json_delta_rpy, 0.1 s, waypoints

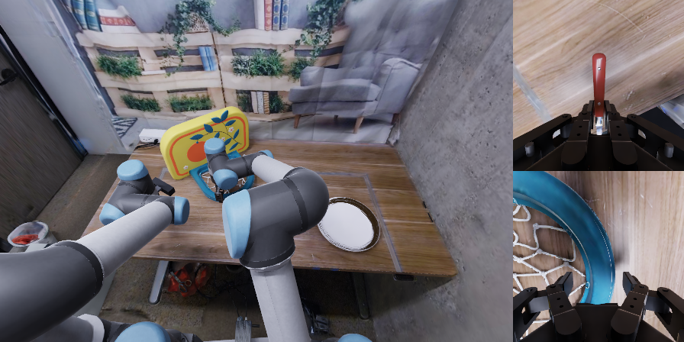R 593 164 43, 0 0 -100, -100 3 0, 64. L 404 367 107, 0 0 -100, -49 -87 0, 13. Camera -54 -15 907, 68 3 -73, 5 -100 0

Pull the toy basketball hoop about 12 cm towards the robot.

{"right": {"position": {"x": -2.7, "y": -1.1, "z": -5.7}, "rotation": {"roll": -0.1, "pitch": 0.4, "yaw": 0.7}}, "left": {"position": {"x": 0.1, "y": 0.0, "z": 0.4}, "rotation": {"roll": 0.1, "pitch": 0.0, "yaw": -0.3}, "grip": 0.00}}
